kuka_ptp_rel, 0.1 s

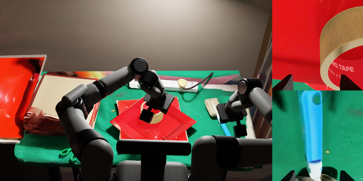R joints -53 68 -44 -103 -87 -68 -16, 451 -295 60, 27 6 -96, -26 97 -1, 37. L joints -68 21 -54 -87 -51 -66 -61, 466 -40 97, 23 -15 -96, 51 86 -2, 39. Camera -596 20 1227, 72 3 -70, 3 -100 0

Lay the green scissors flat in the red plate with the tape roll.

R: GRIP(38.8)
L: PTP_REL {A1 -0.90, A2 1.92, A3 -0.60, A4 -0.80, A5 1.69, A6 -0.56, A7 -0.02}
L: GRIP(40.0)
